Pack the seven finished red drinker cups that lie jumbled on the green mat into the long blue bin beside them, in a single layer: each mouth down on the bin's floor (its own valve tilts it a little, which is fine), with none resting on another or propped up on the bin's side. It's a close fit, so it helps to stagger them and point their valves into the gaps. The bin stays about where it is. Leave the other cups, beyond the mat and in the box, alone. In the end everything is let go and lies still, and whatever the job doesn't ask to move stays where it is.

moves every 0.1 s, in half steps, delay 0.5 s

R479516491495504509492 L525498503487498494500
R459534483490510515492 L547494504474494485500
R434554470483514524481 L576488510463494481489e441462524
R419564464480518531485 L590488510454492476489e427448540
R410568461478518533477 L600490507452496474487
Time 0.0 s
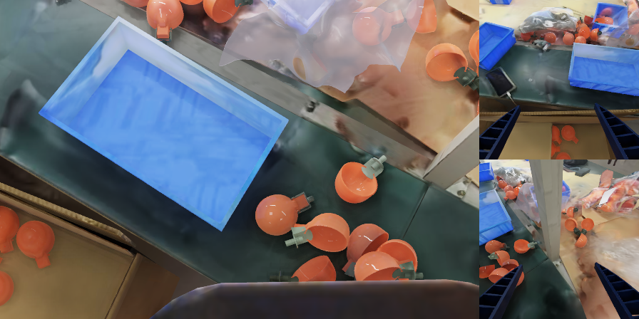C573 R601663287466556575591500542102e597621174 L400669305533559574592496462102e408649203

R410566463478518531485 L600488509452494474492
R410566463480518531478 L598484511452492474489e447442586
R409566464480518533485 L596486510452494474492e455438587
R410566463478520533477 L594488510450494474488
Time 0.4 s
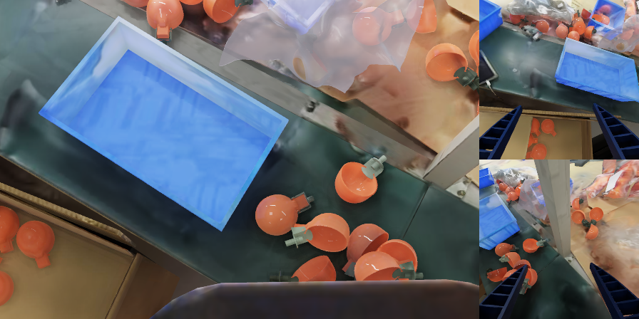C573 R590673283464559573593519531081e592621171 L414667306538571559592472474092e401644209

R413566465480520533484 L596488510450492472492
R419560466482518531480 L596484512452492472489e503468588
R427556469482516529488 L594486512452492474492e513474585
R445542477486512520488e488500498 L594486512452490474489
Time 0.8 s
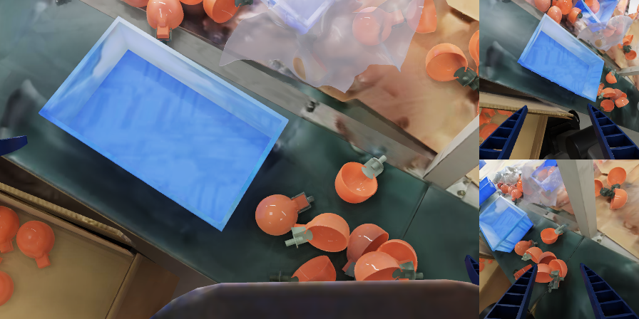C573 R574685276461561569590540516057e584623167 L432665308549578538586449492081e392636223

R459532483490510515494e502496498 L598486511452490472492
R478518487493504509500 L600484509450490470489
R493508493 L598484509450490470492e542498561
L590486508456492473490e539498551
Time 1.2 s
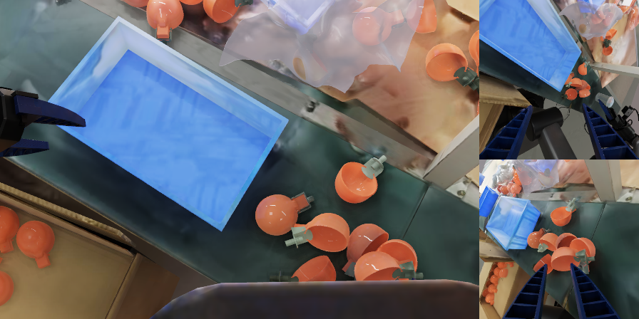C573 R558698269457561566580560497030e575626165 L452662309564576513573435520067e391629241

Re518490500 L580490508459492477494
Re522490499 L561492506469494482494
R497502496 L547494506478496487500
L525496503487498494500e506490513
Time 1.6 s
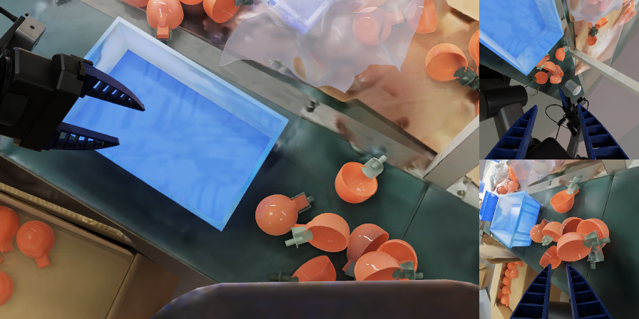C573 R551703266455561565574566489021e574626165 L474659312580559492554434553051e399630257

L510498501e495484507
L496502501
hold
hold
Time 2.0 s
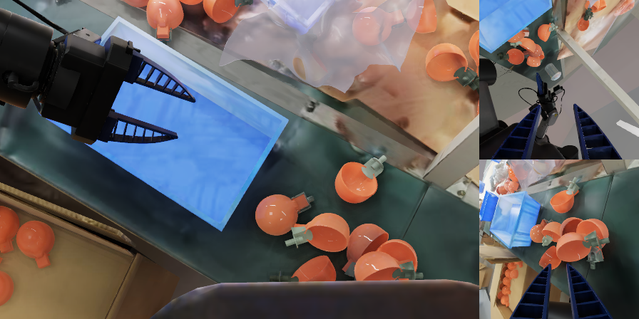C573 R551703267455561565574566489021e576625165 L486657313587546484543442569044e405631263

hold
hold
R492510515495506511500
R484520530493512523500
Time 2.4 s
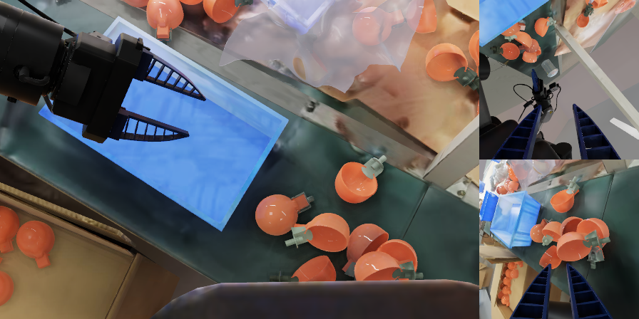C573 R551703266454561565574566489021e576626165 L488657313588544483542444571043e406629264

R477526541493512525500
R475530544493510525500
R478522535496506515500
R483516526e513520523
R486510518e514508514
R489508509
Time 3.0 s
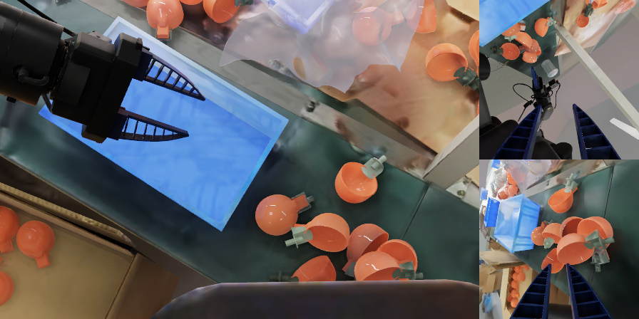C573 R549707271452559565564574481021e577630169 L488657313588544483542444571043e406629264

R495504505500498500479
R499500504502500500479
R500500502500500500492
hold
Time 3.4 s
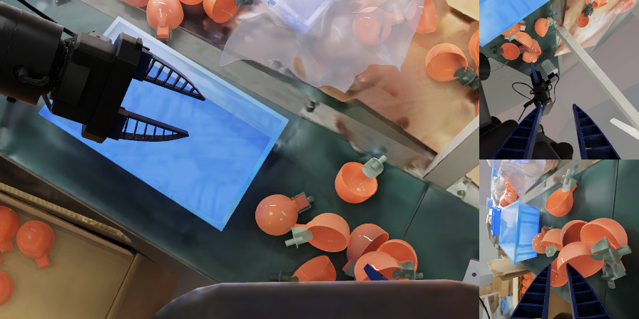C573 R545710276450557565559578478021e577636173 L488657313588544483542444571043e406629264

hold
hold
hold
hold
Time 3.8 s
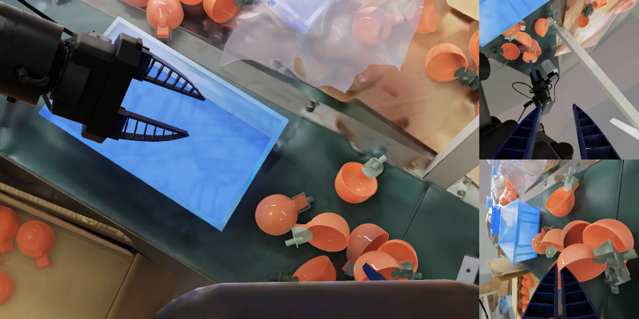C573 R545711277450557565559578478003e578636174 L488657313588544483542444571043e406629264

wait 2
R500488500 L524506499
R500476500 L548514498
R500446502509496491498 L580520494
R500424502518494484498 L594524494e529502522
R496418513531490472498 L593522490e527494525
R491428521537486461499 L579524490
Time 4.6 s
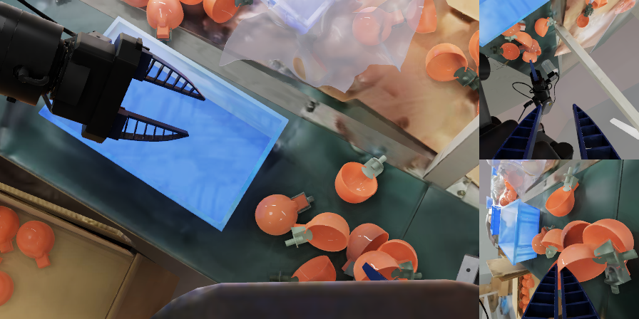C573 R545711277449557565559578478003e578636174 L488657313588544483542443571043e407630265

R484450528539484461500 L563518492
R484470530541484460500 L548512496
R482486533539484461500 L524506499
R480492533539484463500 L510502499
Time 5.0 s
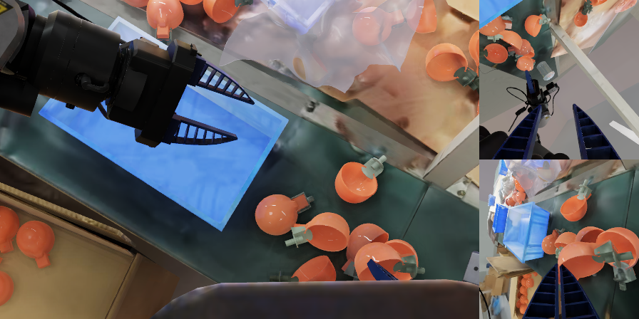C573 R545700277452556568567573487001e578632170 L504661313588544484541443571043e412631268

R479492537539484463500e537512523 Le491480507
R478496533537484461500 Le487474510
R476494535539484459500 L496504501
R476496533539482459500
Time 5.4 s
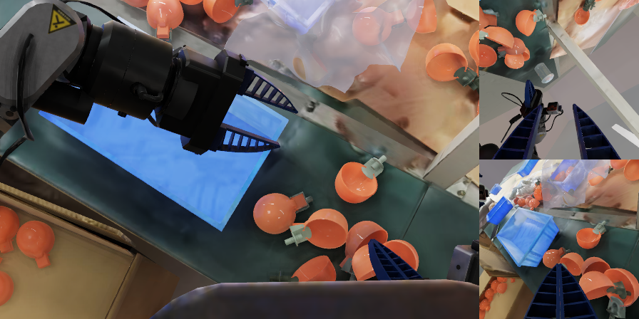C573 R542692284460547579588545518000e577630168 L515664312588544483542443571043e416631271

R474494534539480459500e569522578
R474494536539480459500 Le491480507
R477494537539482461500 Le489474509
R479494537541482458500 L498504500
